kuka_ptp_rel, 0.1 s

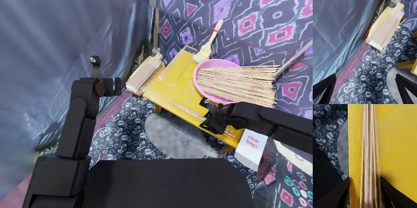R joints -26 50 66 -101 -44 5 44, 445 -183 265, 26 37 -89, 82 -57 0, 48. L joints 9 -11 -7 100 9 8 -65, 579 225 342, 66 0 -75, -1 -100 0, 99. Torso joints 300. Base. Camera 218 26 805, 50 -1 -86, -2 -100 0

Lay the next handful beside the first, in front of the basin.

R: PTP_REL {A1 0.01, A2 0.00, A3 0.00, A4 0.00, A5 0.00, A6 0.00, A7 0.73}
R: GRIP(49.5)
L: GRIP(100.0)
